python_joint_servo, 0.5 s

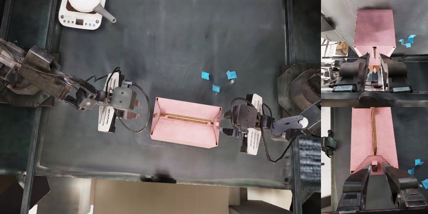R joints 44 -18 46 -54 42 86, -141 -149 167, 8 71 -70, 99 -12 -1, 19. L joints -24 -13 38 36 25 -47, -122 82 180, -8 -72 -69, 100 -10 -1, 17. Camera -259 20 928, 20 0 -98, 6 -100 1
right.servo_j([0.761, -0.308, 0.801, -0.947, 0.724, 1.507])
right.gripper.move(0.019)
left.servo_j([-0.425, -0.230, 0.668, 0.622, 0.429, -0.821])
left.gripper.move(0.017)

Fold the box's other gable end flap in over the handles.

right.servo_j([0.780, -0.309, 0.790, -0.941, 0.745, 1.506])
right.gripper.move(0.018)
left.gripper.move(0.018)
